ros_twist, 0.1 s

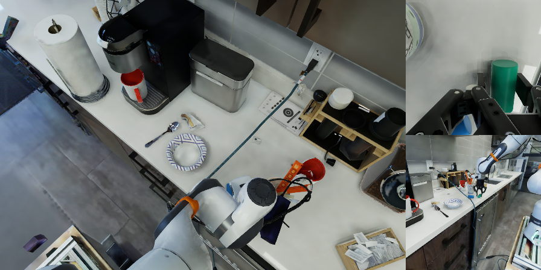R 523 -172 19, -1 0 -100, -97 -23 1, 42. Camera 323 -171 944, 34 30 -89, 67 -75 0

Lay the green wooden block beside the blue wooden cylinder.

twist: {linear: {x: -0.001, y: -0.004, z: 0.142}, angular: {x: 0.00, y: 0.00, z: 0.00}}
gripper: {position: 0.043}
